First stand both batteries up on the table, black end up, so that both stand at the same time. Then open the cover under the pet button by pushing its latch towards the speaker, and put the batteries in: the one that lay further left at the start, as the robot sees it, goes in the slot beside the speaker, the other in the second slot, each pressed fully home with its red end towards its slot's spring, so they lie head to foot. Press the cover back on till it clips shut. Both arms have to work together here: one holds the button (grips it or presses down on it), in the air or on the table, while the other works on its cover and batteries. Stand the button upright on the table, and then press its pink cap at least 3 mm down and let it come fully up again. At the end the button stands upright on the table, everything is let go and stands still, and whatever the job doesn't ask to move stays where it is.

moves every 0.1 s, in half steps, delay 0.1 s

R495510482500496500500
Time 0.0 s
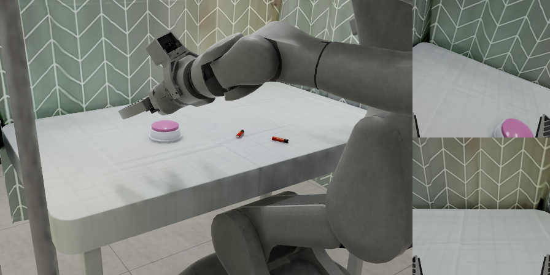C521 R575567553450536579584499554119e646524405 L469569482452538579573468560119e568523353

R490518467500492500500
R484528447498486499487
R482534436498482499488
R484532444498486499495
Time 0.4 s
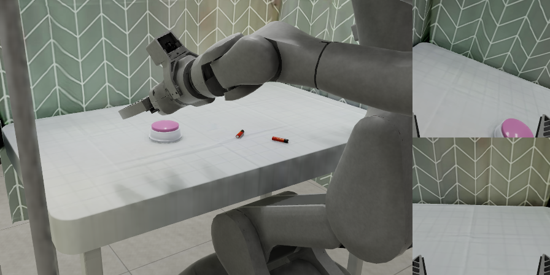C521 R573571545444536574580499560105e649518403 L469569482452538579573468560119e568523353

R484532444498486499490
R481534438498482499490
R480536432497482501495
R486524455497488501500
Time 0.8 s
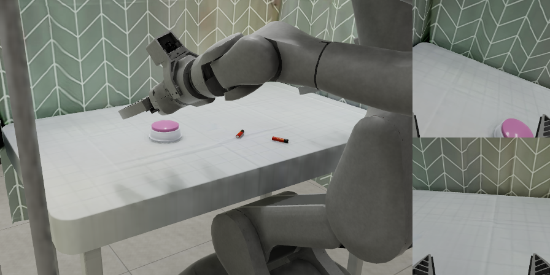C521 R570578533437537568573499568095e653512402 L469569482452538579573468560119e568523353

R486524455500488500489
R482530443500484500489
R480536432500482500495
R486522455500488500500
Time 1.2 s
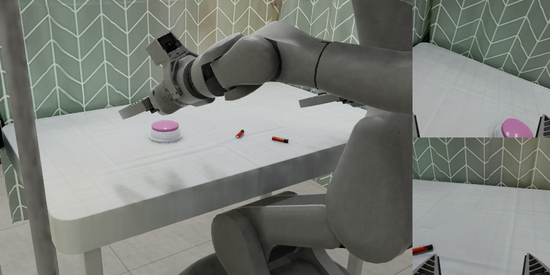C521 R568583525432538563567499574083e655510402 L469569482452538579573468560119e568523353

R487524458499488502490
R484528451499486502490
R484528451500488500495
R485520461500490500500
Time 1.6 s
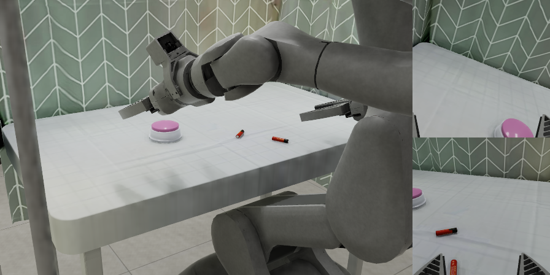C521 R566588516427538557561500579073e657509403 L469569482452538579573468560119e568523353

R489512474500492500500
R491514480500494500500
R493516486501494503500
R492514487
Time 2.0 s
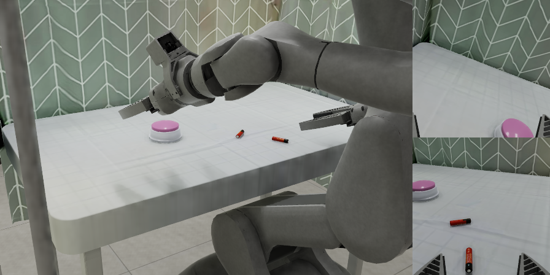C521 R564592511425538553558500582073e658509404 L469569482452538579573468560119e568523353

R494510491
R494508491500496500500
R494508494
R495510492
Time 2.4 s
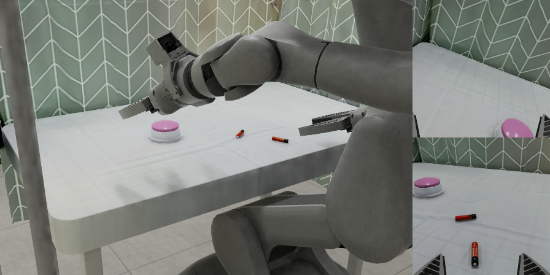C521 R563595510423538552556500583073e658511405 L469569482452538579573468560119e568523353

R495512492
R494506494
R495500497
R497498498
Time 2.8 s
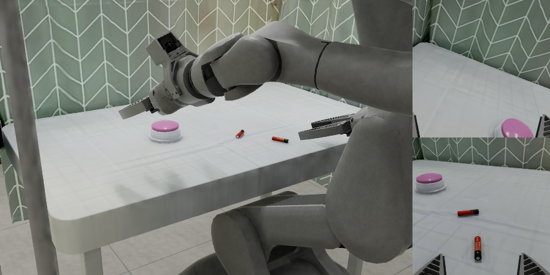C521 R563597509423538551556500583073e658512405 L469569482452538579573468560119e568523353

R497496498
R497498498
hold
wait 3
R476502515500498500472
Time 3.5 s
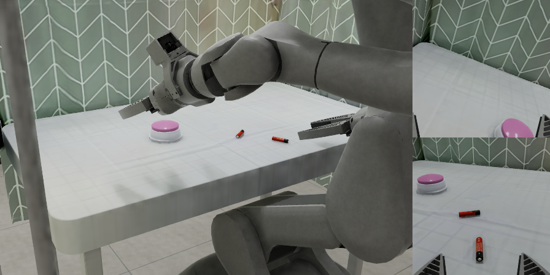C521 R563596508423538551555500583073e658513405 L469569482452538579573468560119e568523353

R458506525500496500472
R454508527500496500489
R473504516
R481508511500498500486
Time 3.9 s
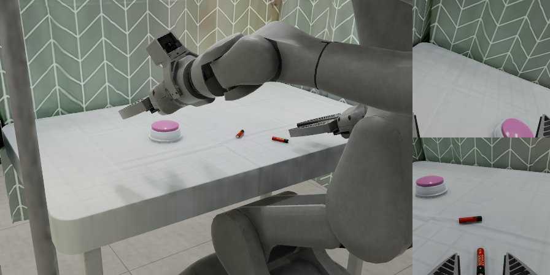C521 R556597513422537550554500584044e657519407 L469569482452538579573468560119e568523353

R480516509500498500486
R480518509500498500493
R486514507
R491516503
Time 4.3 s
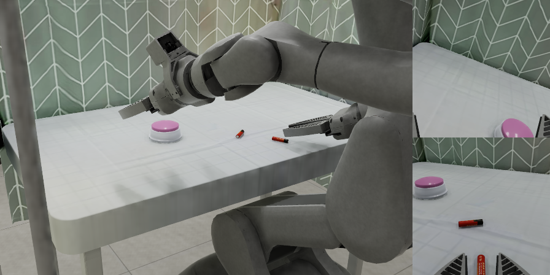C521 R552599515421536550553500585029e655523409 L469569482452538579573468560119e568523353

R494518501
R497516501
R499514502
R499510502
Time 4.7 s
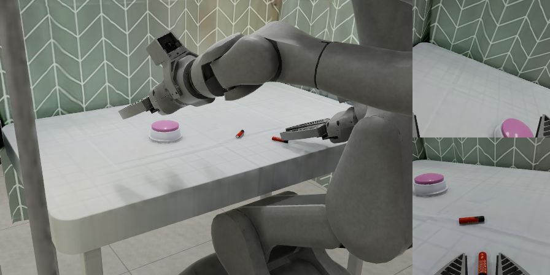C521 R551602515421537549553500585029e655525410 L469569482452538579573468560119e568523353

R499510502
R500510500
R502506501
hold
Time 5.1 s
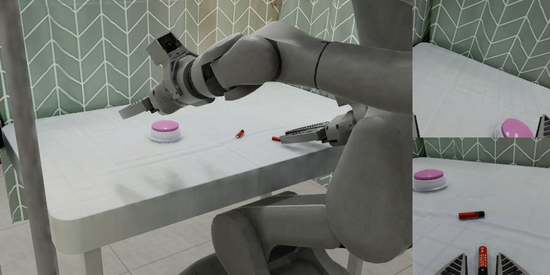C521 R551603515421537549553500585029e654526410 L469569482452538579573468560119e568523353

hold
hold
R501500503500500500471
R499500502500500500471
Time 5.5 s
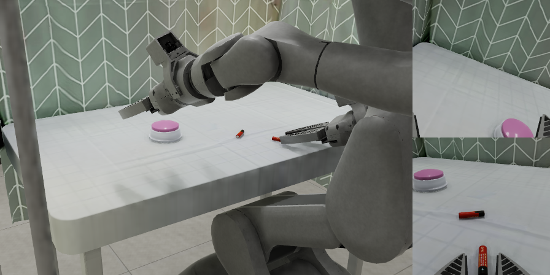C521 R551604515421537549553500585020e654526410 L469569482452538579573468560119e568523353

R500500500500500500489
R502500501498500499492
R502500501498500499492
R501502498500500500492
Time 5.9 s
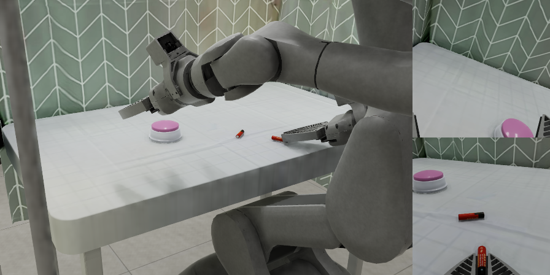C521 R551603515421537549553500585008e654526410 L469569482452538579573468560119e568523353

hold
hold
hold
hold
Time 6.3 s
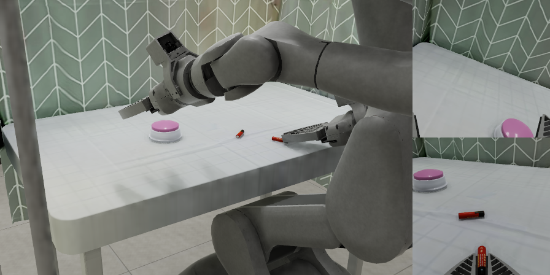C521 R551604515421537549553500585008e655526410 L469569482452538579573468560119e568523353

R499482502
R499464502
R489462514500494493492
R476466525500488486492
R463474535503480478492
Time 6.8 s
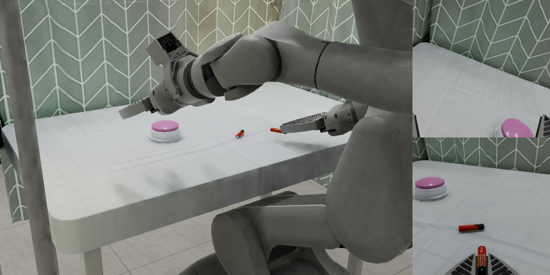C521 R549596518421540546550498587008e656528413 L469569482452538579573468560119e568523353

R452482540506474473492
R449484546509472472492
R448484550510472473492
R447486552513472473492
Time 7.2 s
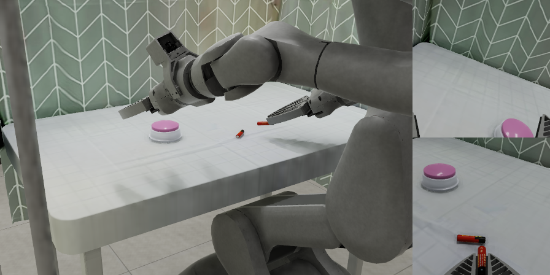C521 R540594525423555533530487594008e657543432 L469569482452538579573468560119e568523353

R448488554515472474492
R453488558516472475492
R455488562517472473492
R459490566517474473492
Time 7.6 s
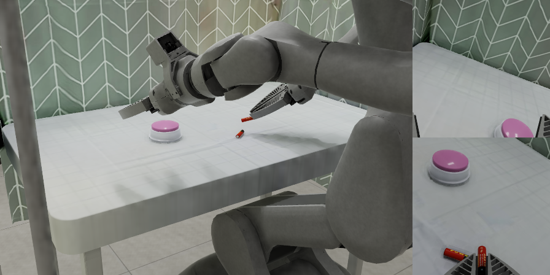C521 R530594532429567522506476597008e653556466 L469569482452538579573468560119e568523353

R463488576519474474492
R464488577519474474492
R466488578521476475492
R470486583521476475492
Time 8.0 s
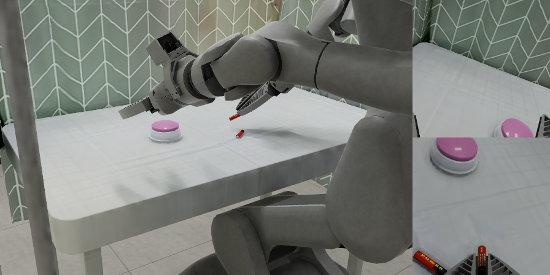C521 R523595541437576516485468593008e646555497 L469569482452538579573468560119e568523353

R472486584521476475492
R470482586522476476492
R470480583522474476492
R473480582522474476492
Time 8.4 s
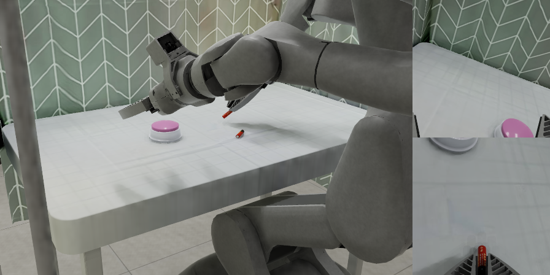C521 R518596554451586514458462583008e635544522 L469569482452538579573468560119e568523353

R475480582521476478492
R477482576520476477492e450430570
R480484571518474476492e450426565
R483472582520474477492
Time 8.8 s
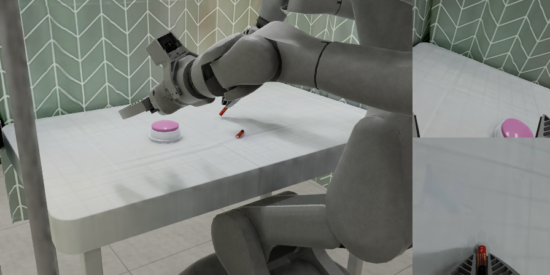C521 R516597567465592518437463569008e625533534 L469569482452538579573468560119e568523353

R486478577518474476492
R491486568516474475492
R495488566516472475492e454438534
R501490565516472475492e457432534
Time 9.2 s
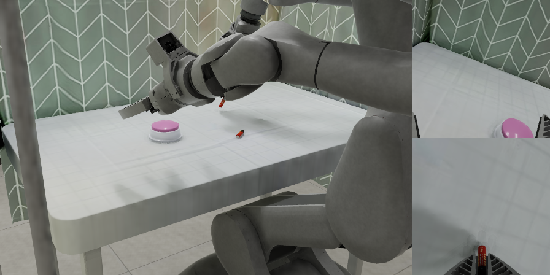C521 R516597580480596522419471551008e615523542 L469569482452538579573468560119e568523353

R499474575518474476492
R502478570515474477492
R512488563513472473492
R520492561513472473492e462448514
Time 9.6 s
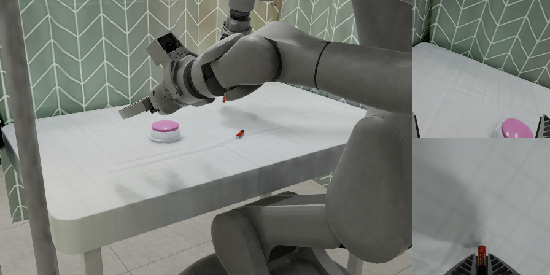C521 R519595594493595529407483533008e608513546 L469569482452538579573468560119e568523353

R517490554511474476492e468448513
R505480544509482487492
R505488529508486488492
R512500525506486487492
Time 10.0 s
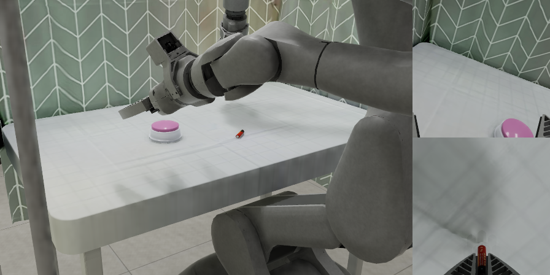C521 R522595602500594533402493520008e603507547 L469569482452538579573468560119e568523353

R514502523506488487492e487466506
R510502518504492491492e490460508
R492492516503494499492
R490500508
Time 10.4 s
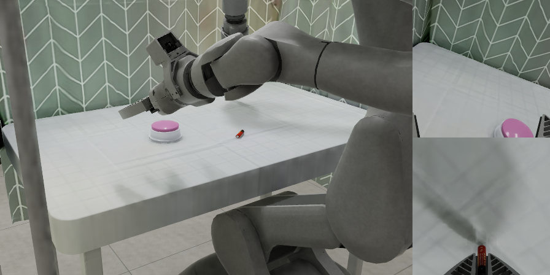C521 R525596606504593536401500513008e601502548 L469569482452538579573468560119e568523353

R499510502
R501510503e492478502
R500514500e491474503
R490498508
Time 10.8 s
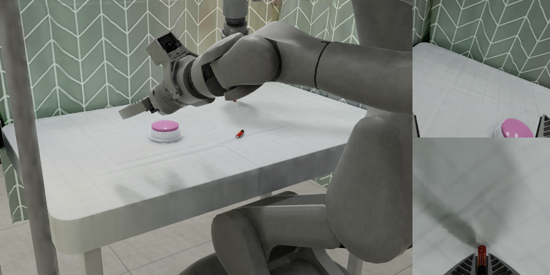C521 R525599605505593536401500512008e600501548 L469569482452538579573468560119e568523353

R494500506
R498502503
R501504503e492480502
Re492480502
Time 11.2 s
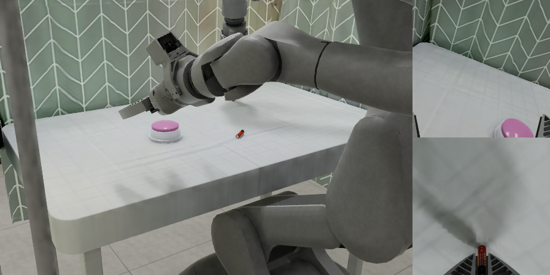C521 R525599606504593536401500512008e599499548 L469569482452538579573468560119e568523353

hold
hold
hold
R500502500501502498526
R500502500501502498526
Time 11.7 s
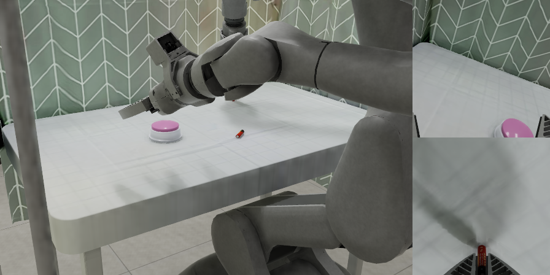C521 R524599606504593536401500512011e599497548 L469569482452538579573468560119e568523353

R502502501500500500520
hold
hold
hold
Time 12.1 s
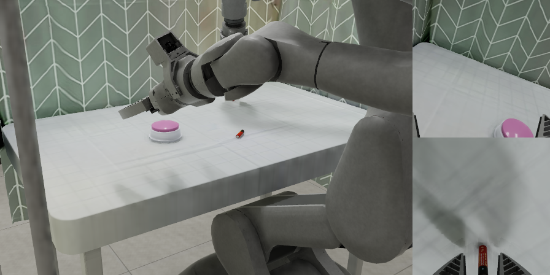C521 R525599606504593537401500512032e599496548 L469569482452538579573468560119e568523353

hold
R499482494
R498464489
R500438481
R499422473
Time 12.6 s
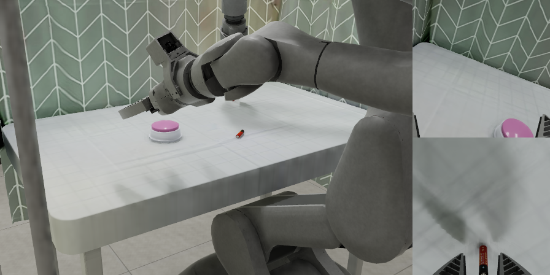C521 R525594603505593536401501511032e600493549 L469569482452538579573468560119e568523353

R496436455487506508507e522440507
R498456441475508512507e527446506
R498468470485506509500
R501482462482504510506
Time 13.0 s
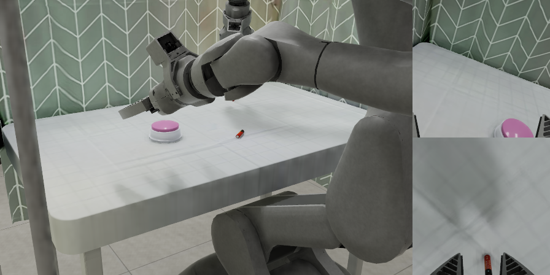C521 R525585593501597525401497516038e605485550 L469569482452538579573468560119e568523353

R503490437474506511506
R502490456480506509500e521478501
R503496454478506507506e519478500
R499492442475506510506
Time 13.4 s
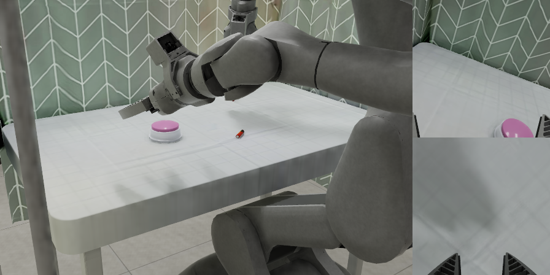C521 R526585582497599510402495521043e609483550 L469569482452538579573468560119e568523353

R500494460483504508500
R501498455480504509506
R500502433472506510506
R504504453480506506500e517496499
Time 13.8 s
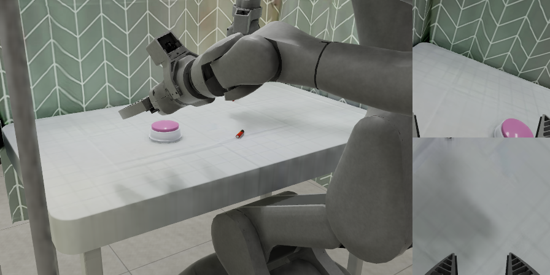C521 R526585570490599491404492527051e613483550 L469569482452538579573468560119e568523353

R506506451478506505506e513496499
R500500441473506509506
R501500458480504506500
R506506454478504505506
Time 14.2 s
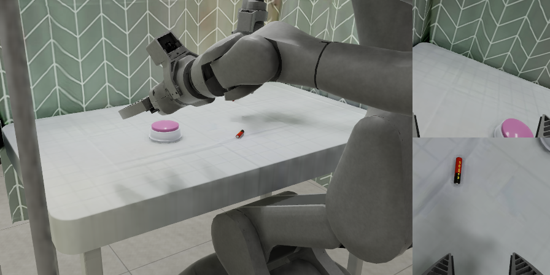C521 R527586560485596476405494532056e617485550 L469569482452538579573468560119e568523353

R504506436472506506506
R506508451478506505500
R506506458481504504506
R502506456481504504506e506506499
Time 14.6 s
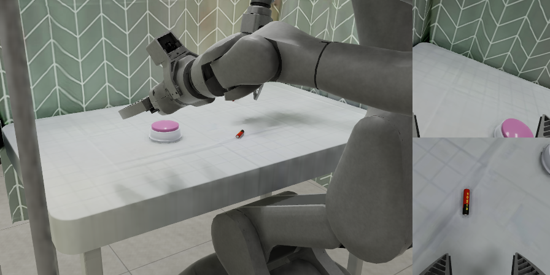C521 R528587550481591463407496536062e619489550 L469569482452538579573468560119e568523353

R505506460482504502500e503502499
R500502471486502503500
R498500484493500503500
R503510488494500501500
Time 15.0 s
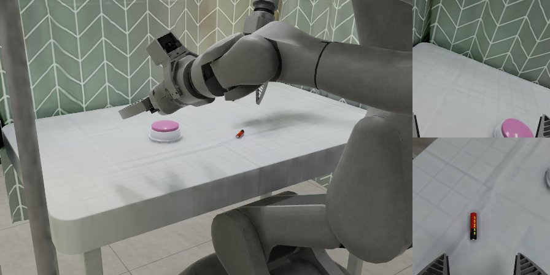C521 R528588543478585453408498539066e620491550 L469569482452538579573468560119e568523353

R503512488
R502514487494500501500e494498501
R500512488e492496502
R494504494496500502500
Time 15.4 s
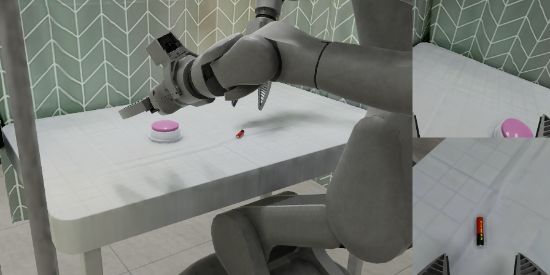C521 R529591540478584450408500539066e620492550 L469569482452538579573468560119e568523353

R494504494
R500508493496500499500
R499506490
R500504493
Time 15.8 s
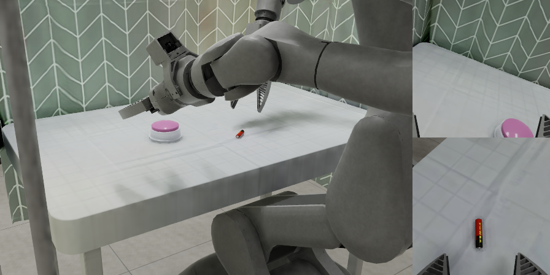C521 R529592540477582448408500540066e619492550 L469569482452538579573468560119e568523353

R498500496
Re494492501
Re496490502
R496496502
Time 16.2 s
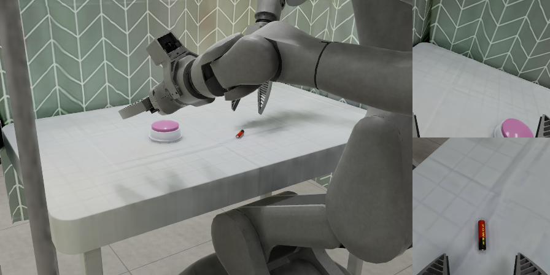C521 R529593538478582447408501540066e619492550 L469569482452538579573468560119e568523353

R496496502
R497496501
hold
hold
